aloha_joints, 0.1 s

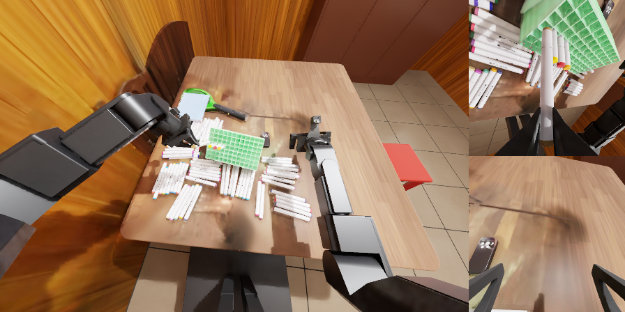R joints -6 8 -1 -86 1 0 34, 612 -277 144, 85 -11 -51, -4 -99 15, 99. L joints 40 -40 -50 105 100 65 -65, 503 155 229, -4 -50 -86, 32 -82 46, 13. Torso joints 20. Base. Camera 220 23 646, 50 0 -87, 0 -100 0
[0.706, -0.692, -0.881, 1.826, 1.749, 1.126, -1.135, 0.13, -0.107, 0.138, -0.020, -1.510, 0.015, -0.003, 0.590, 0.99, 0.020, 0.000, 0.000, 0.000]

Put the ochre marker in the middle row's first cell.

[0.706, -0.686, -0.884, 1.810, 1.746, 1.120, -1.132, 0.00, -0.107, 0.138, -0.020, -1.510, 0.015, -0.003, 0.590, 0.99, 0.020, 0.000, 0.000, 0.000]
